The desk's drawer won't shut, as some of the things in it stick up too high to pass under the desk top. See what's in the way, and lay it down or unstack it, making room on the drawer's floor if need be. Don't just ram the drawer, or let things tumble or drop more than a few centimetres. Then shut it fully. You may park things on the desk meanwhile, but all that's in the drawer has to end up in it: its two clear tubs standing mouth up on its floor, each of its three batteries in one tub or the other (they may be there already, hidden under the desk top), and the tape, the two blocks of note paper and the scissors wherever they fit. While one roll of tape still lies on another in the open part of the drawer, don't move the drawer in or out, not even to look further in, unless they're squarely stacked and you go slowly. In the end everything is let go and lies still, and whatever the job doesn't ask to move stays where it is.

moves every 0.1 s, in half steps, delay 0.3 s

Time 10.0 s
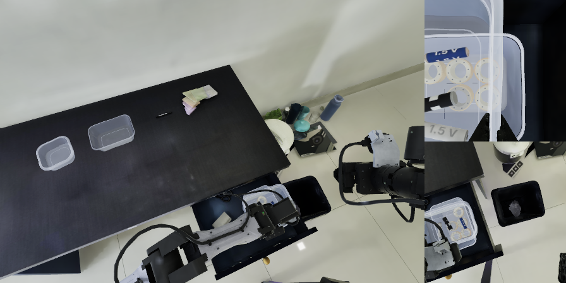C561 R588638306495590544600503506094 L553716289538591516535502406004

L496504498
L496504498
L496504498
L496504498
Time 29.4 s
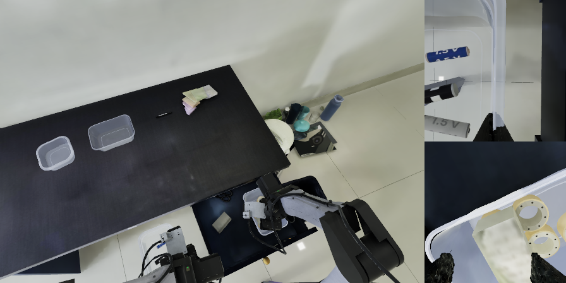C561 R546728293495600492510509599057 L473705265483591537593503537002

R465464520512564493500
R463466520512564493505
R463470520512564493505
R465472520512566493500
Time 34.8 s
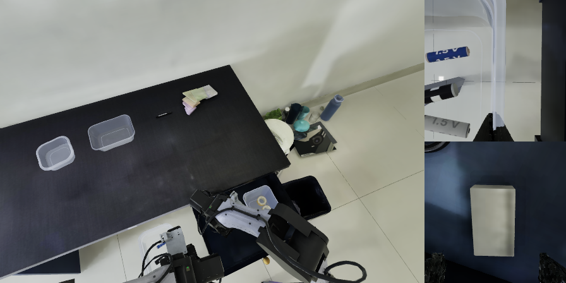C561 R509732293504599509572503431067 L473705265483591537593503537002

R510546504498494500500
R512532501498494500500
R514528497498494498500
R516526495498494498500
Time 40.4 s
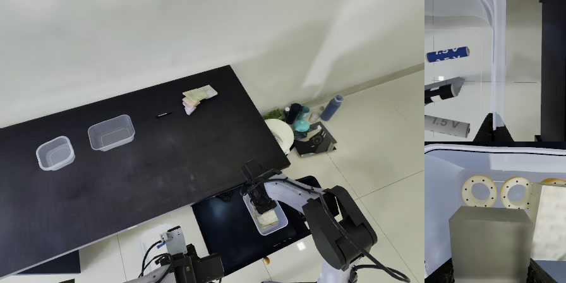C561 R547727309508600505542501409042 L473705265483591537593503537002

R508534508
R506528508
R504526508
R504528506
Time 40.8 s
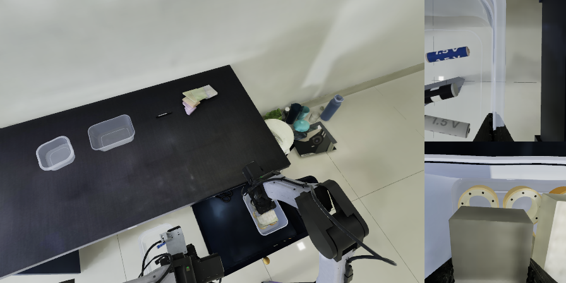C561 R548734310508600506541502409042 L473705265483591537593503537002

R506528502
R506522502
R504520502
R504522502
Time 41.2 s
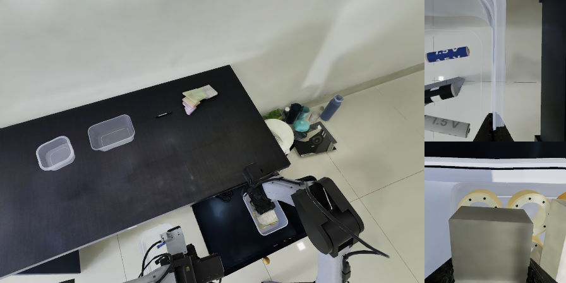C561 R548737310508599507540503408042 L473705265483591537593503537002

R504520500
R506516500
R506510500
R504508500
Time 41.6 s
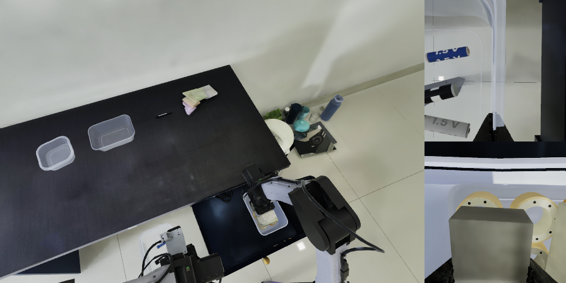C561 R548739311508599507540503408042 L473705265483591537593503537002

R506508498
R506508498
R506506498
R504504500498500500514
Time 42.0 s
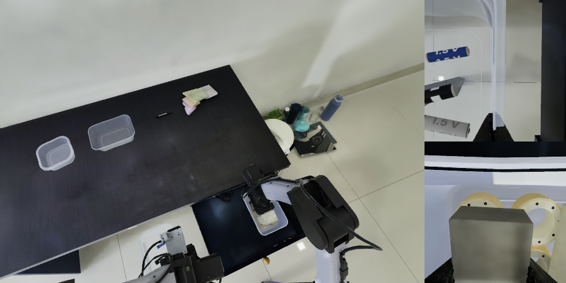C561 R548740311507599507540504408042 L473705265483591537593503537002

R500502500500500500512
R498500500500500500509
hold
hold
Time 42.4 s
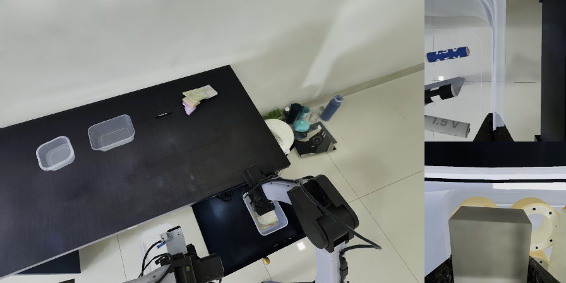C561 R549741310508599507540503408048 L473705265483591537593503537002

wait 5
R500492500
R500486500
R502472500
R504456498500498500500
R510440496500492500500 L506500502
R514424495502486502500 L512500505
R522422493504478502500 L529498513
R533430484502474500500 L543498518
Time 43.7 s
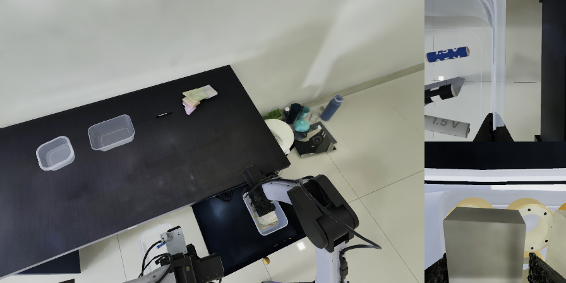C561 R550740310508599506540502409053 L473705265483591537593503537002

R547440474502468498500 L559496523
R555442467502462498500 L563498529
R563438467504456498500 L570498533
R563436473506452498500 L568498535
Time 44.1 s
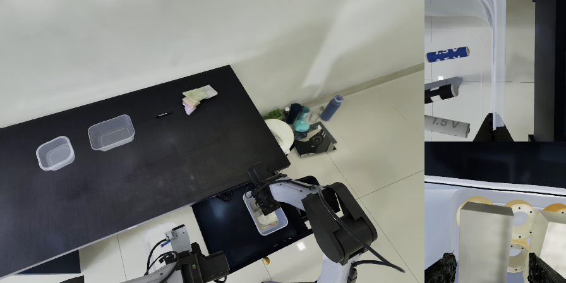C561 R552732309507599509549504413053 L478705266483591537593502537002

R561438473506448498500 L568498535
R561442471506448498500 L564498533498502506498
R561444467504446496500 L560500533498502508498
R561444467504446496500 L555500532496502510498
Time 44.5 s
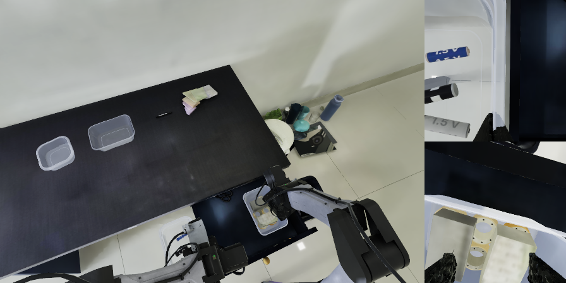C561 R562725304506599511564504423053 L491705272486591538593499537002

R557446467504444496500 L554500534496502510498
R556446465506444496500 L553500532496502510498
R552450464504446496500 L551502532497502512498
R549452466504448498500 L551504530497502512498
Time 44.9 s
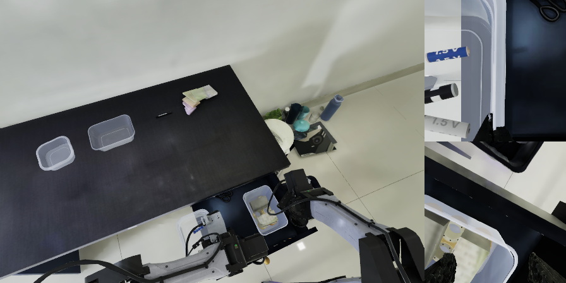C561 R573717300506599514579504439053 L505705277487591539593497537002

R539458470502458498500 L549510530497502512498
R531466473502466500500 L545516528497502512498
R519472477502476502500 L535528524497502514498
R513478481502482502500 L527540523495502514498
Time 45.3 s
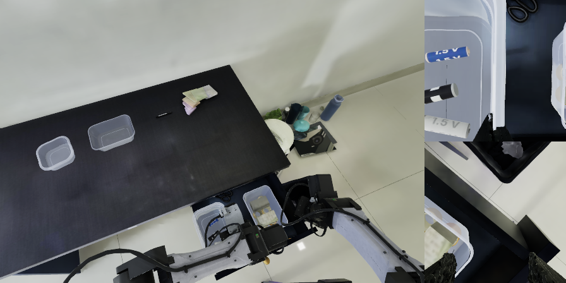C561 R583710296506598517590502457053 L518704283488591539593496537002

R503482488504488504500 L513556515495502514498
R496486494504492504500 L505568514497502512498
R494488496504494504500 L496578508496502510498
R494488500506496504500 L500582508498502506498
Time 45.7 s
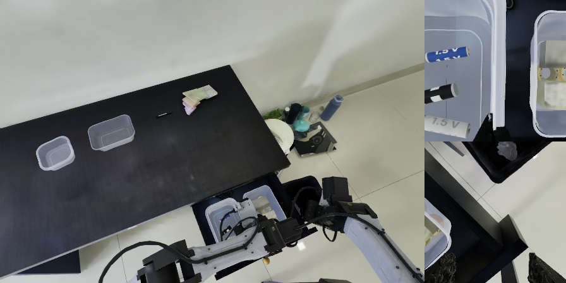C561 R588707293506598517594500466053 L528708287488591539593497537002

R494488500506496504500 L506562510
R494488502506498504500 L502562508
R496490502506498504500 L498560506
R496494500 L494564506
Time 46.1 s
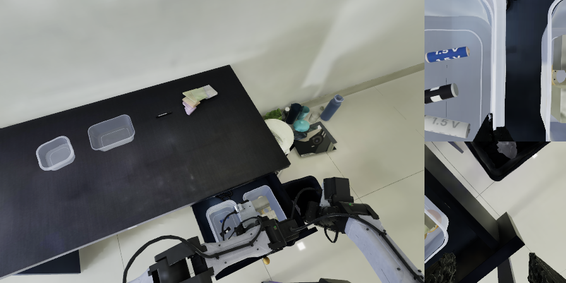C561 R588707292506599516595500469053 L528719288483591538593502537002

L492556504
L490552504
L490544504
L490544504
